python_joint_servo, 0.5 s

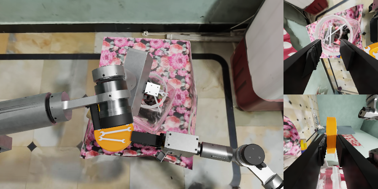R joints 129 -65 -108 -87 -57 -41 1, 341 -54 217, 18 98 -2, 1 2 100, 19. L joints -24 98 -13 -48 -69 80 27, 470 -75 280, 27 -17 -95, -91 27 -30, 38. Camera 240 -89 917, 31 3 -95, 1 -100 -3
right.servo_j([2.250, -1.129, -1.877, -1.521, -0.993, -0.709, 0.014])
right.gripper.move(0.019)
left.servo_j([-0.424, 1.704, -0.228, -0.835, -1.207, 1.396, 0.471])
left.gripper.move(0.038)

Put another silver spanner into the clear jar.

right.gripper.move(0.000)
left.servo_j([-0.424, 1.649, -0.293, -0.946, -1.388, 1.669, 0.070])
left.gripper.move(0.056)
